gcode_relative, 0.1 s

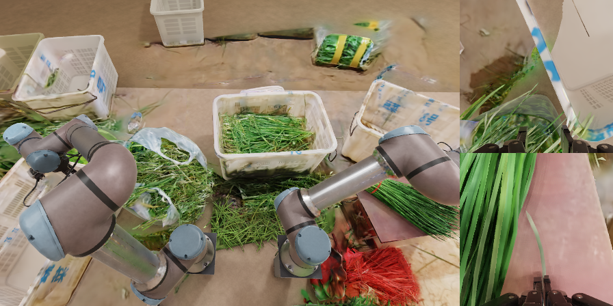R 363 -874 337, 0 0 -100, 100 -5 0, 4. L 256 714 541, -1 -11 -99, 62 78 -10, 39. Camera -174 49 1438, 54 3 -84, 3 -100 -1

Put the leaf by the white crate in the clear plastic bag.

T1 G91 G1 X0.0 Y0.0 Z0.0 A0.0 B0.0 C0.0 S3.0
T2 G91 G1 X27.0 Y-11.6 Z-1.3 A-1.3 B-0.4 C-5.0 S39.6
